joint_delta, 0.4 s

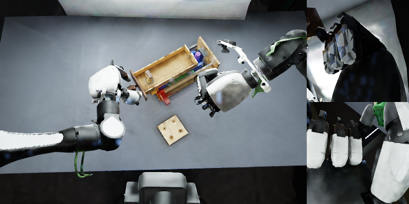R joints -10 -59 81 64 -90 145, 407 -127 199, 14 11 -98, 64 -77 0, 17, tips 38 93 68, 40 51 74, 25 72 4, 39 72 -9, 55 69 -26. L joints 30 -70 43 87 80 -78, 434 90 120, 43 -76 -48, 86 50 -2, 43, tips 28 -103 71, 31 -37 72, 17 -69 6, 32 -69 -7, 46 -70 -20. Camera 155 8 867, 29 2 -96, 0 -100 -2

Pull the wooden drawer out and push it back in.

R500500500500500500483t500500500i500500500 L522483519512502483496t500500500i500500500
